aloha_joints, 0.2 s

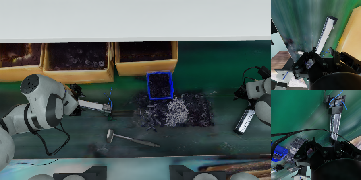R joints -108 34 79 -141 -42 130 -131, 387 -478 96, -11 11 -99, -69 -72 0, 65. L joints -80 -11 81 -155 -6 151 95, 397 258 101, -3 -25 -97, 100 4 -4, 63. Camera 241 17 1059, 22 0 -98, -1 -100 0
[-1.389, -0.198, 1.416, -2.711, -0.105, 2.639, 1.661, 0.72, -1.890, 0.596, 1.384, -2.468, -0.735, 2.267, -2.279, 0.74]

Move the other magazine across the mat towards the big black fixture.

[-1.550, -0.196, 1.559, -2.700, -0.134, 2.648, 1.752, 0.71, -1.875, 0.622, 1.329, -2.415, -0.762, 2.240, -2.361, 0.74]
